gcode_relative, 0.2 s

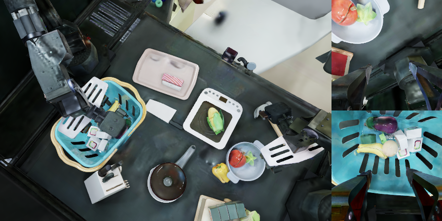R 139 -247 158, -3 -3 -100, 100 6 -3, 52. L -31 257 163, 8 29 -95, -79 60 11, 60. Camera 160 6 757, -23 -15 -96, -55 84 0

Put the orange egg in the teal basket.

T1 G91 G1 X-0.2 Y0.0 Z-1.3 A0.0 B0.4 C0.0 S53.2
T2 G91 G1 X0.0 Y0.0 Z0.0 A0.0 B0.0 C0.0 S60.6
